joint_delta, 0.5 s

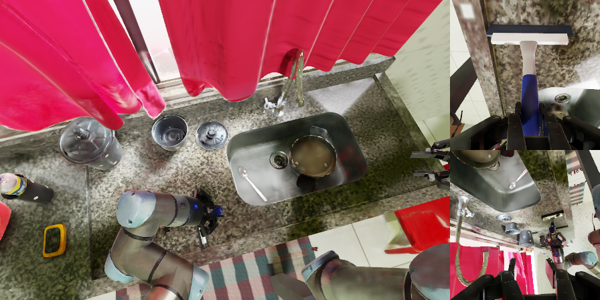R joints 15 -85 90 -36 -54 -158, 354 -512 356, 39 82 -41, -89 45 5, 45. L joints 49 -85 126 -152 -117 44, 395 -20 149, -4 -55 -83, 100 0 -5, 26. Camera 289 -16 919, 36 -9 -93, -25 -97 0

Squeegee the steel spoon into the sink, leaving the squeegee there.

R500500500500500500499 L469524481475508466474
